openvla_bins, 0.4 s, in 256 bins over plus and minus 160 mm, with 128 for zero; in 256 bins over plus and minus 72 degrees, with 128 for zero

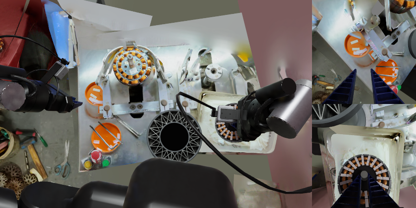R 232 52 889, -29 17 94, 8 -98 20, 16. L -258 -11 957, 47 1 88, 79 45 -42, 33. Camera 1036, 0 -21 -98

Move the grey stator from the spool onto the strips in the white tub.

128 128 129 128 128 128 93 128 128 128 128 128 128 80
